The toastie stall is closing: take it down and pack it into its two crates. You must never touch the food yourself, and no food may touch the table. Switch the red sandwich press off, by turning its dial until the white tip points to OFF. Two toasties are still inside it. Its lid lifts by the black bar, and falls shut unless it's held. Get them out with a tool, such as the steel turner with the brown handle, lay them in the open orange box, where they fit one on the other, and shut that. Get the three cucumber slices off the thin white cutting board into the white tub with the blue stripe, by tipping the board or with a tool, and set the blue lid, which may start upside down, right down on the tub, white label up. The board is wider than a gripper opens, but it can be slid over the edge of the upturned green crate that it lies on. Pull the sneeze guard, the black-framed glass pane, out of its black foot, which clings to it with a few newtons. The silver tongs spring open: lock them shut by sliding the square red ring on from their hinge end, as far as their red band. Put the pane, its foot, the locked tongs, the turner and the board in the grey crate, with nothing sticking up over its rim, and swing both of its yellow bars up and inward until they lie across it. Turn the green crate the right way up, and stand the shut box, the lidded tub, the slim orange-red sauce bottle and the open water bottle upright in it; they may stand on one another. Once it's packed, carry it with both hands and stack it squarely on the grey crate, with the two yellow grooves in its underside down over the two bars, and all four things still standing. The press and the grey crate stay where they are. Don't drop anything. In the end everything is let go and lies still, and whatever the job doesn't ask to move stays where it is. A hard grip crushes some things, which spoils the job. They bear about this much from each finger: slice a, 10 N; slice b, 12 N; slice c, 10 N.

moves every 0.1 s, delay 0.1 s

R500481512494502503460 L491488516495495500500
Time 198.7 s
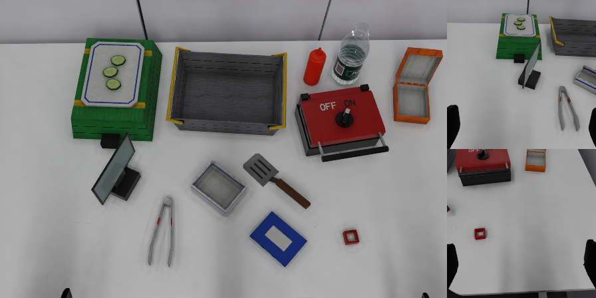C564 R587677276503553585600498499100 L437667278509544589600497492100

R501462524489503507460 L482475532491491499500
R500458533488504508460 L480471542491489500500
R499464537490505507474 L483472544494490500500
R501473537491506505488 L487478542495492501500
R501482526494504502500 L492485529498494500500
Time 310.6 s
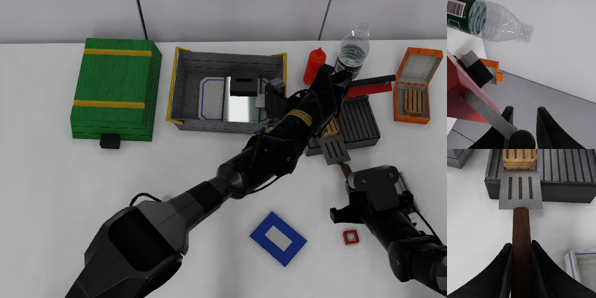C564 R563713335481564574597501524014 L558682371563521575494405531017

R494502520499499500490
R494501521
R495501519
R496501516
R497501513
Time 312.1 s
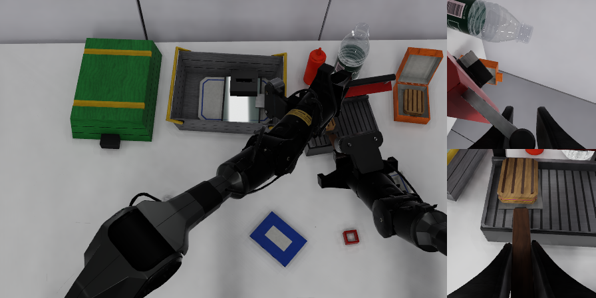C564 R559713350480564574597502525014 L557682371563521575494405531017

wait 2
R502501492501500500490
R504501483504500501490
R507500473505500501490
R508497466506500501490
R509494462506500501490
R508491461506499502490
R510488461505499502490
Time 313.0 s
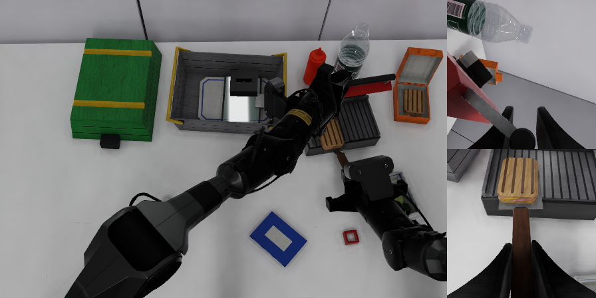C564 R563714337480560578597501524014 L557682371563521575494405531017

R511488460504500501490
R510490471
R520492488502502501490
R532493502501503501490
R530494505501503501490
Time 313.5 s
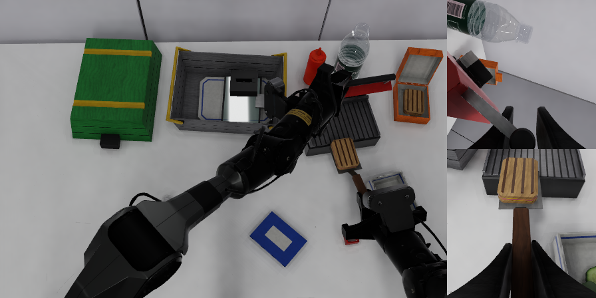C564 R571711328482557580598501522014 L557682371563521575494405531017

R529496509500502500490
R529496514500502499490
R529496516500503500490
R519500510
R515501507499501500490
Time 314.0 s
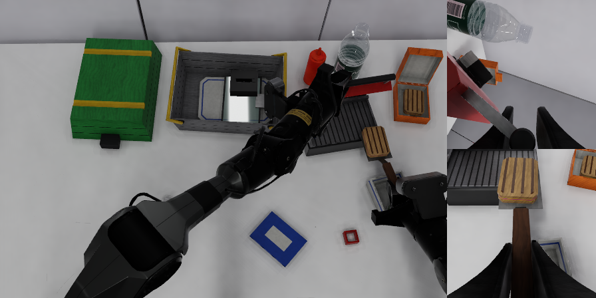C564 R583709333485557581598501518014 L557682371563521575494405531017

R515501507499501500490
R515500507499502500490
R513500506
R510500504
R509501504
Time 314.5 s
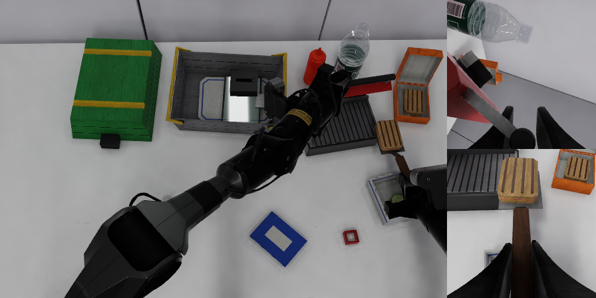C564 R589709336486557581599501516014 L557682371563521575494405531017

R508501503499501500490
R508501503
R508500503
R506500502
R503500501
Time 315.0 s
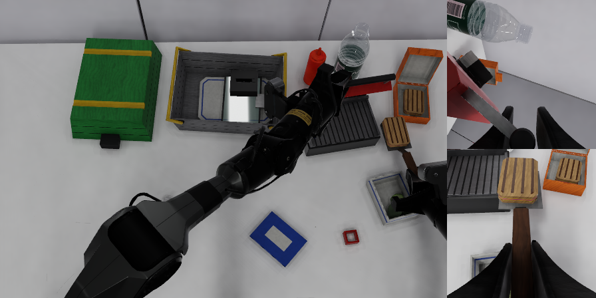C564 R592709338487558581599501515014 L557682371563521575494405531017

hold
hold
hold
hold
hold
hold
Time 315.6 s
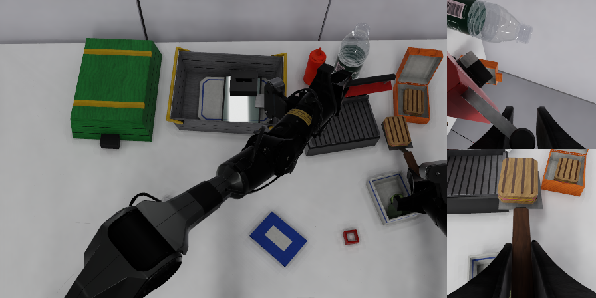C564 R592709338487558580599502515014 L557682371563521575494405531017

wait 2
R507498510499509500490
R514497521497516500490
R519496529496520501490
R520497532494521502490
R514499531493515503490 L502506490
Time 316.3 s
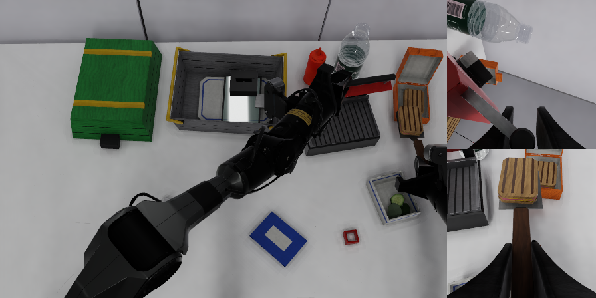C564 R598708346503561579600502495014 L557682371563521575494405531017

R507501530491508503490 L505512480
R502503529490503502490 L506519473
R500503529489500501490 L510525467
R499503524489499501490 L511531466
R499504520490499501490 L510534468
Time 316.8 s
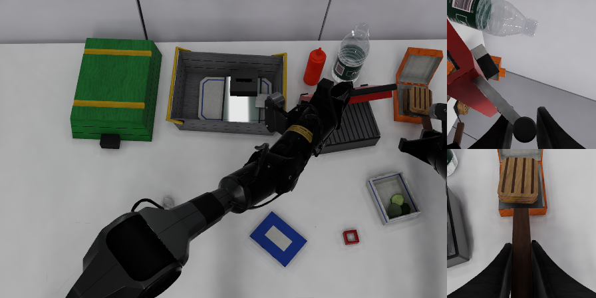C564 R602708359507571570599504486014 L558685364562518576492405529017

R500505515490499500490 L508537471
R501506513490500499490 L507539473
R502506510489499499490 L507542476
R502505508489497499490 L507547478498501502500
R501501506489496500490 L506551480497501503500
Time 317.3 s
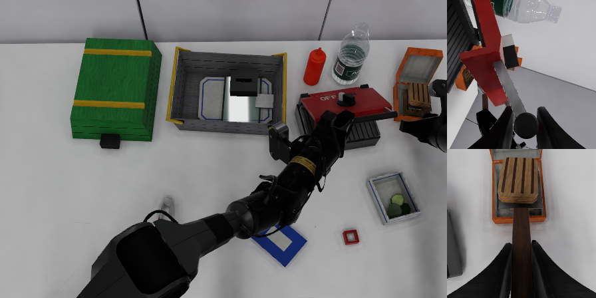C564 R604710365507580559599502486014 L560694355562516577490405528017

R498496504489496501490 L505553482497501503500
R499493504489498502490 L503554485497501504500
R500492504489498501490 L502555488497501504500
R500492503489498501490 L500543491498501503500
R499492503488498501490 L499531492498501503500
